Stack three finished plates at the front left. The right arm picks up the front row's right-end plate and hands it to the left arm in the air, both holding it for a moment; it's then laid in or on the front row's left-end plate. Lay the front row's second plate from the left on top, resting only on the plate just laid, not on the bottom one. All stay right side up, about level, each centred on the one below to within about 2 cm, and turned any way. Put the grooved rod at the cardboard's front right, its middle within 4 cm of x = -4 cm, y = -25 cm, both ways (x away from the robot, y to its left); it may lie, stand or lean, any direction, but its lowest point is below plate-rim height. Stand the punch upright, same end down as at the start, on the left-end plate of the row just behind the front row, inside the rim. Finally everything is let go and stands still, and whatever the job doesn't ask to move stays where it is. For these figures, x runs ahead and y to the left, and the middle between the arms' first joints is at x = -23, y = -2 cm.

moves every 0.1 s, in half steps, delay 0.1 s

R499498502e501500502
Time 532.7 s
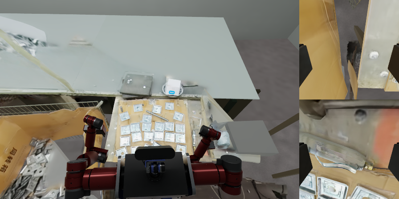C555 R612806357497598521510521403077e580785311 L398801366501600498600499503078e397779322

R494496514502500501500e506500505
R488490529507498502500e509500508
R483484539509498501500e514500512
R477480547509498503500e518500518
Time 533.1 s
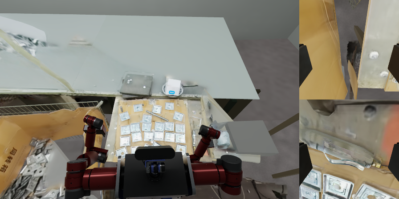C555 R610805362496597524511525404077e582785312 L398801366501600498600499503078e397779322

R470478553507496504500e521498521
R462476555508494506500e526498523
R454476556508494506500e528498523
R451478551504496507500e530496524
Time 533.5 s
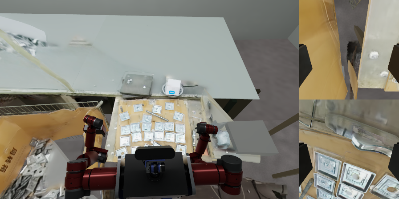C555 R602800373490595530512531406077e586784316 L398801366501600498600499503078e397779322

R444480544500494508500e533494527
R442486536498496507500e533494527
R441492524494496506500e535492527
R439500512487496506500e538490528
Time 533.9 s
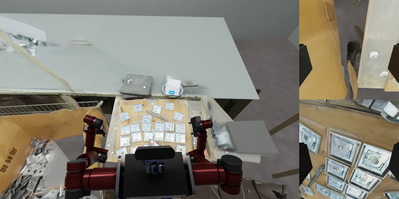C555 R588796382483594529514532406077e593783322 L398801366501600498600499503078e397779322

R444508502484500503500e538490528
R453516491480502502500e537488526
R459522481475504499500e537486526
R469526474472508496500e537486524
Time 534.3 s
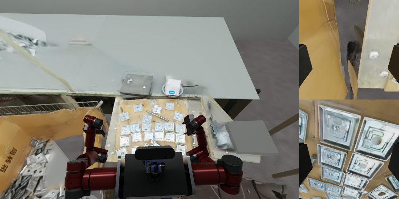C555 R576799381479597515512518402077e601781328 L398801366501600498600499503078e397779322

R479530467471510494500e536486522
R486532460469512493500e536486521
R494530460468514491500e533486519
R502528460470516490500e530486516
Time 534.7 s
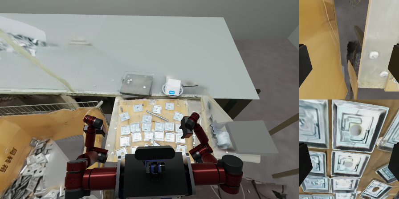C555 R570805372483598493504494400077e608778332 L398801366501600498600499503078e397779322

R506524458471518488500e527488513
R509520462473516487500e525486513
R513516467476516489500e522488510
R514512471480516489500e519492507
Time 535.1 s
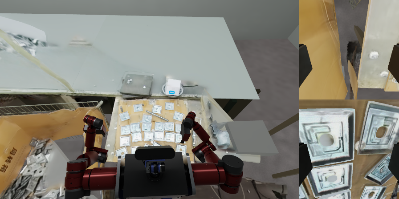C555 R571810363489596473490472404077e614775335 L398801366501600498600499503078e397779322

R509510476484512490500e514492506
R507508483489508493500e510494505
R506504492494504495500e507496502
Re502498501
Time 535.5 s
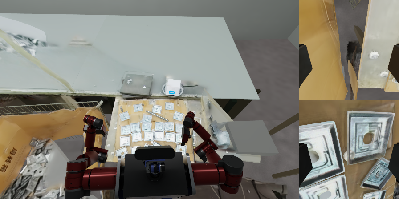C555 R573812358492593464481463409077e617774336 L398801366501600498600499503078e397779322

hold
hold
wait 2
R502500493500516500492
R505500488500532500492
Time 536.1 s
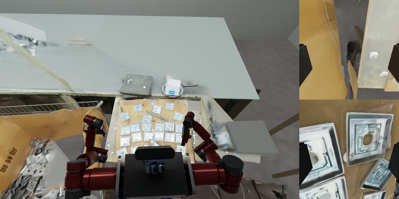C555 R573812358492593464478463410075e617774336 L398801366501600498600499503078e397779322

R509502483498544501500
R513502479498552501500
R514504477501554502500
R513504475501554502500
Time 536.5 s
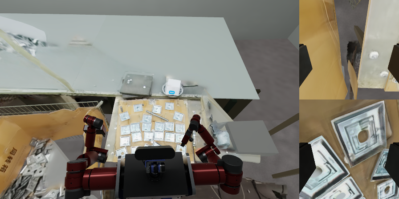C555 R575812355479593469448463423070e621780329 L398801366501600498600499503078e397779322

R513504475498554501500
R512502478500556500500
R512502478500556500500
R511504476498554501500
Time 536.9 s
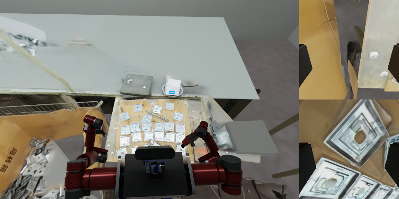C555 R578812350468593481420463453070e625787317 L398801366501600498600499503078e397779322

R511504474498554501500
R513502475500554500500
R511502476500554500500
R511504474499554502500
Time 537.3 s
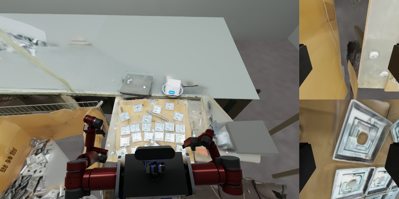C555 R581812346463593496407463491070e623792303 L398801366501600498600499503078e397779322

R508502479501544502500
R507502481500536500500e303512443
R485498486498518507500e360500472
R476498489496502507500
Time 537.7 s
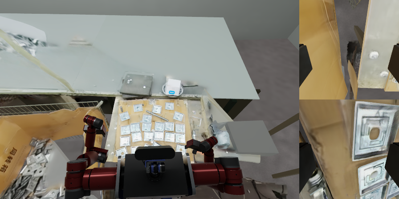C555 R585813343465593509409464519070e604795291 L398801366501600498600499503078e397779322

R496500499e506500500
hold
hold
hold
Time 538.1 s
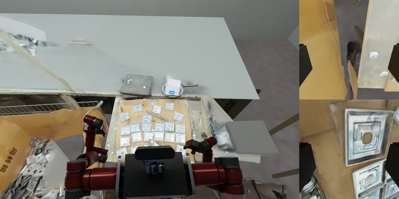C555 R583813342464593508409463520070e600795291 L398801366501600498600499503078e397779322

hold
hold
R496512501500502500460 L518498497
R494522502500502500460 L534498496501500498500
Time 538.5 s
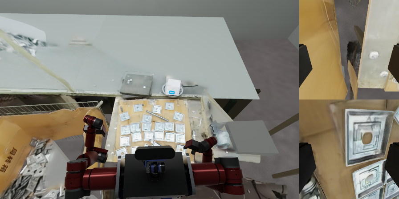C555 R583813342464593508409463520062e600795290 L399801365501600498600499503078e398780322

R493528498498500501460 L560496492
R492528500498500501477 L580494488501500496500
R494524500500500500490 L598494487501500491500
R496518499 L604492485501500491500
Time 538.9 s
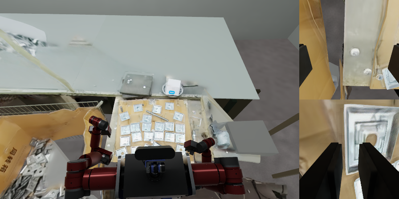C555 R581819343463593508410462521014e601795286 L412800363503600499600497504078e408781322

R493516498e486498488 L606492484502500493500
R494516500e484498488 L606492484500500494500
R492516500 L606492484500500494500
R494518500 L608492484502500493500
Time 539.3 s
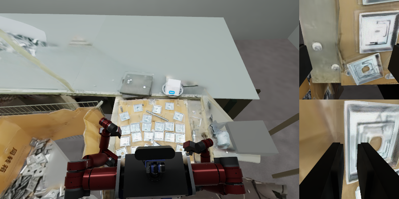C555 R580822343463593509410462520012e599795283 L435798360508600500600492505078e423781320

R496510499 L598494485502500493500
L588494486500500494500
R500500500500500500487 L565494488
R499500498500500500487 L548496492501502496500
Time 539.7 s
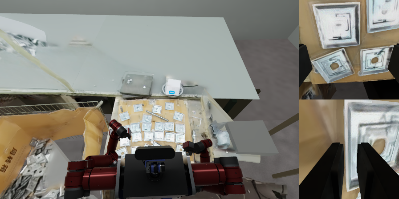C555 R579824343463593508410462521008e599795281 L454797358512599501599488506078e435780317

Re486498502 L524498497
Re486498502 L506500498
hold
hold
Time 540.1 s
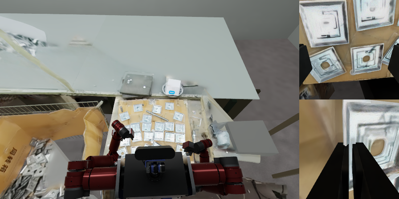C555 R579824343463593508410462521003e598795281 L459797357514599501599486505078e438779317

hold
R500478500 L508500506499500498460
R500456500 L515500514500500494460
R474450518501496502497 L522500523501500489475
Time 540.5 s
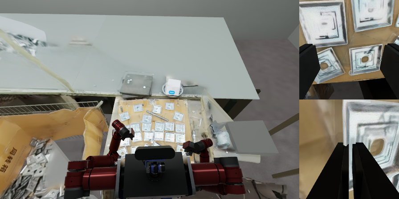C555 R579821342464593508410463521003e596794284 L460797358515599501599485505052e438779317

R451452532501494502497 L527502527500500487493
R425466544503492503498 L533502534500500485500
R406482554504490505498 L539502540501500483500e482494518
R401488553501490504498 L542504544501500481500e477494522
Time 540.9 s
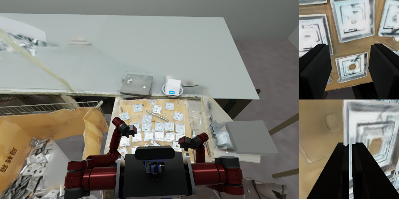C555 R567813349462592506409461516002e590792295 L467797365526597502596474505037e438777318

R399486554499490504498 L540506549501498481500
R399486554499490504498 L541504546501498481500
R402486555501490504498 L540502542501500481500
R402486555501488504498e492472563 L534500536502500485500e482492518
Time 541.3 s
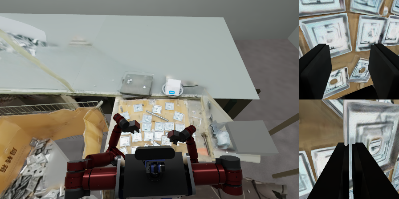C555 R545811361458591503410458510002e582786306 L477798375540591502591459505037e436775322

R402486555501488504498e498468568 L528500529500500487500e478494517
R409490557502490501498 L518504524500500492500
R404486554501490504498 L514502519500500494500
R409484551501490504498 L507500508
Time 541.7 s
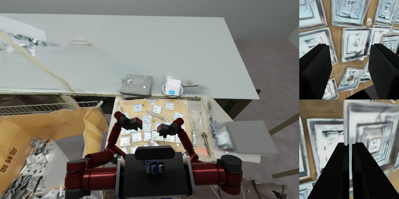C555 R523809373455589500411455502002e579778319 L483798381549587503587451505037e433774325

R416486548503492503498e491442566 Le483502505
R438488536501494502498e500452554 Le481502506
R467494529501496498498 L496502501
R479494515
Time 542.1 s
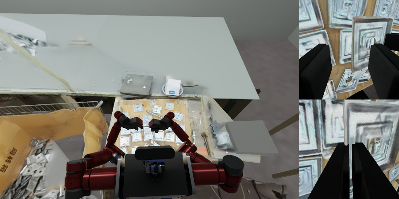C555 R507807382453588497412453497002e576768330 L483798381550587503587450505037e431774326

R495496504
hold
hold
hold
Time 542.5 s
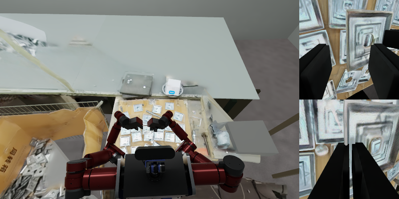C555 R506806383454589497412454496002e575765332 L483798381550587503587450505037e431774326

L508514500500500500477
L516528499502500499477
L516528497500500500492
L511524497
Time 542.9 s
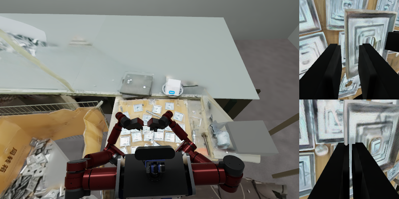C555 R506806383454589497412453496002e575765332 L485802381550587503587450505016e431775325

L512520498
L512520498e487506500
L506512498e486504502
L496506501
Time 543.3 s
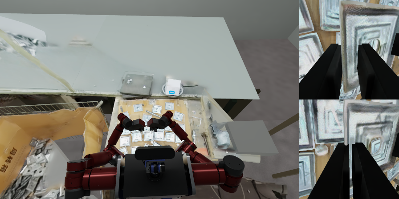C555 R506806383454589498412453496002e575765332 L488806381550587503586450505015e431776324

L500500500500500500485
L500500500502502499485
hold
hold
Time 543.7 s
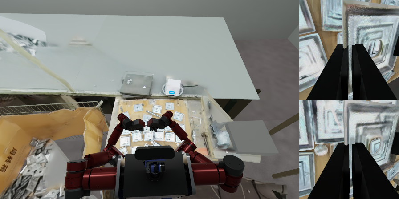C555 R506806383453588498412453496002e575765332 L488806381550587503586450504003e430776324

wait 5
R500500500500500500514
R500500500500500500514
R500500500500500500505
hold
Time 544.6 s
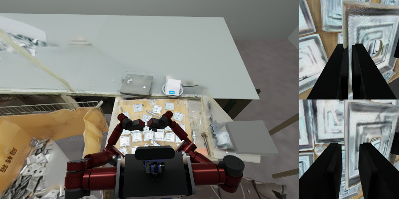C555 R506806383453588497412453496016e575765332 L488806381550587503586450503003e430776324

hold
hold
R511482501
R521462502
R525472526513488500524 L485502486501512502498
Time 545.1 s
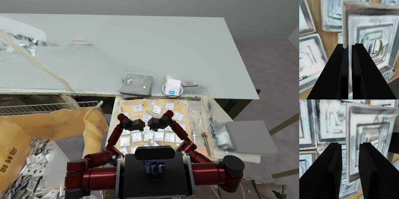C555 R507804383454589497412454496016e575765333 L488806381550587503586450504003e429776324

R525488547525474501524 L468504472501524502498
R527504561534468500509e542496529 L445508458501540502498
R525516570539464499500e546496528 L429512446501552504498
R531524574541462496500 L422514444501554504498
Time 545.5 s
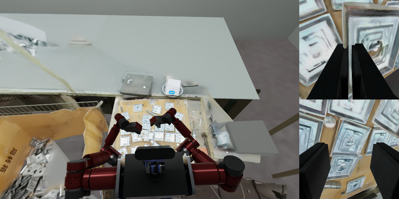C555 R512802393452588506416457467040e581764337 L479808373548587491585451482003e423778324

R527520573539462499500 L422514442503556503498
R526520572539462497500 L421512440503558503498
R525520570539462497500 L423514440501556504498
R525518570539462499500 L424514442501556504498
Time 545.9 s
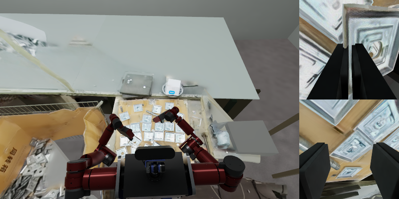C555 R516806409450585518432474432040e587763341 L463810359538588473570453445003e412779325

R525520570539464499500 L421514440501556504498
R522518560533470498500 L427514447503554503498
R518514547525476499500 L435516451503552503498
R510506526512488498500 L462526470501528502498
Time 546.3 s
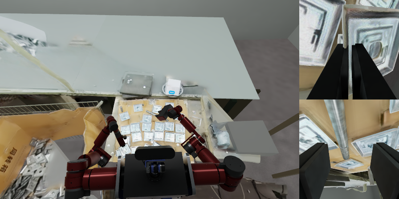C555 R520809423444578527453497412040e591762343 L447813347522590461541456420003e403780323

R504502505 L486536488
L494532494
L498526499
L498512501
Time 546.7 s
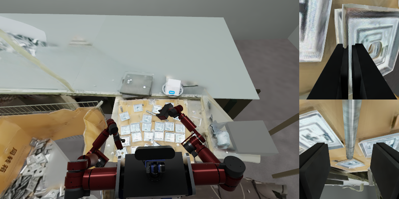C555 R521810425444578528455500411040e591760344 L443819344518590460535456417003e399782320

hold
hold
hold
R500518500500500500493 L500500500500500500514
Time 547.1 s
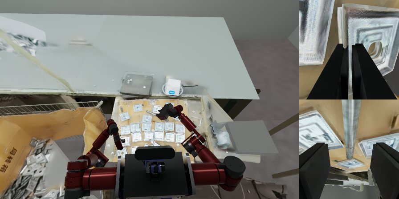C555 R521810425444578528455500411040e591760344 L443820344518590460535456417003e398782320

R499538498500502500493 L500500500500500500510
R499536496 L498484507
R499528496 L494466514
R499524498 L519468521502506501500
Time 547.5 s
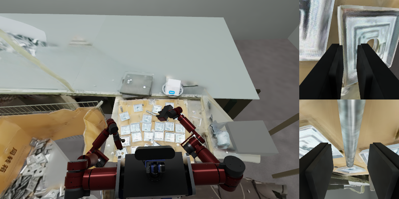C555 R521816425444578528454500411034e590762343 L443818345518590459535456418013e399781322

R500522500 L544474522504512501500
R500520500 L575486519504518501500
R500520500 L597496516507524502500
R500512500 L598496514507524502500
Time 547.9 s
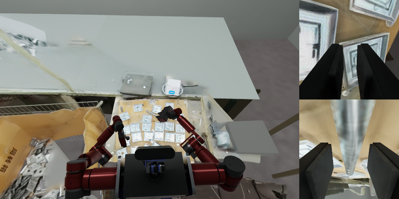C555 R521821425444578528454500411034e589762343 L454814349512591460527459413013e408776328

L592496514506522500500
R500500500500500500466 L571498512504518501500
R500500500500500500466 L550498508502512501500
R500500500500500500481 L526496504502506499500
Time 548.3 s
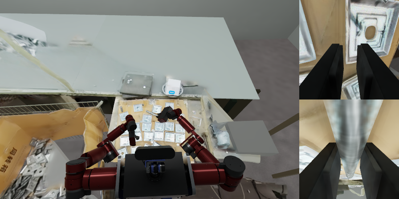C555 R521822425444578528454499411019e589762343 L471814351506593462514462409013e421769334

R500500500500500500481 L507498502
R500500500500500500481
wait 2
R500494500 L502514493
R500488500 L503526489
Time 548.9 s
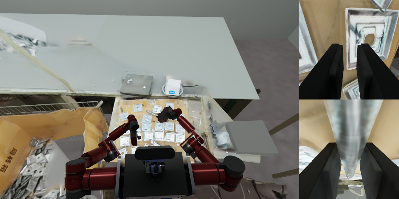C555 R521822424444578528454499411019e589762343 L473815352505593463512463408013e423768334

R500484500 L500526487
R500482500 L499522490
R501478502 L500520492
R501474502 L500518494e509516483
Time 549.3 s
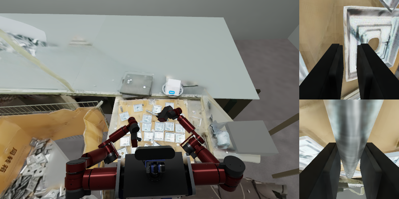C555 R521818424444578528454499411019e590762343 L474820350505593463512463408013e423771332

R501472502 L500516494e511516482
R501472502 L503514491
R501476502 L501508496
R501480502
